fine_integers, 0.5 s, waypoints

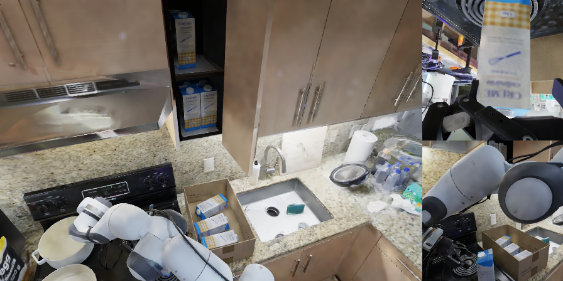R 415 345 175, -36 -72 -59, 92 -37 -10, 86. Camera -253 157 1198, 81 -15 -57, -18 -98 -1
41465,34487,17451,20143,14398,-11046,8561

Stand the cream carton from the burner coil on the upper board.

40228,35678,17512,19321,12952,-11198,8562
